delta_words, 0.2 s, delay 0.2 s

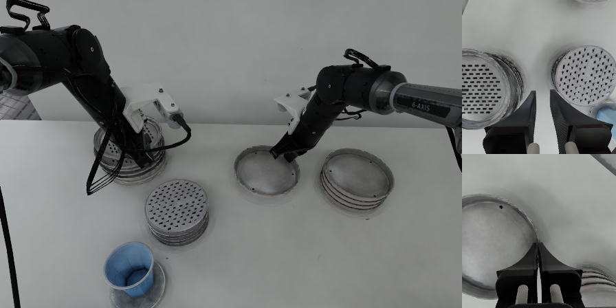R 149 441 435, -16 96 21, 79 0 61, 2. L -155 373 360, 21 97 14, 55 1 -84, 17. Camera 496, 2 71 70, 100 -3 0

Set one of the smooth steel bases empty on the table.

R left 12 down 6 away 5 ccw 1 close 2 L tipaway 0 close 1
